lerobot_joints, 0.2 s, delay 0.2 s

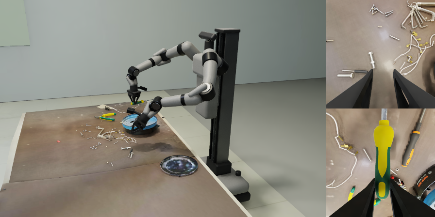R joints -43 64 -46 -94 -122 -73 11, 392 -362 103, 0 -1 -100, -33 94 0, 23. L joints -39 43 -54 -97 66 35 19, 531 121 96, 59 -25 -77, -42 -91 -3, 35. Camera 923 1697 825, -33 -88 -34, -94 35 0
{"right_j1.pos": -42.6, "right_j2.pos": 63.6, "right_j3.pos": -46.5, "right_j4.pos": -93.9, "right_j5.pos": -121.7, "right_j6.pos": -73.3, "right_j7.pos": 11.5, "right_grip.pos": 25, "left_j1.pos": -39.1, "left_j2.pos": 42.9, "left_j3.pos": -53.6, "left_j4.pos": -97.2, "left_j5.pos": 66.0, "left_j6.pos": 34.6, "left_j7.pos": 18.7, "left_grip.pos": 39}

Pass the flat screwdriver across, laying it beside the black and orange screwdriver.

{"right_j1.pos": -39.1, "right_j2.pos": 55.9, "right_j3.pos": -50.5, "right_j4.pos": -80.9, "right_j5.pos": -129.8, "right_j6.pos": -62.7, "right_j7.pos": 15.3, "right_grip.pos": 0, "left_j1.pos": -59.8, "left_j2.pos": 16.6, "left_j3.pos": -75.3, "left_j4.pos": -49.3, "left_j5.pos": 95.0, "left_j6.pos": 32.6, "left_j7.pos": 18.1, "left_grip.pos": 40}
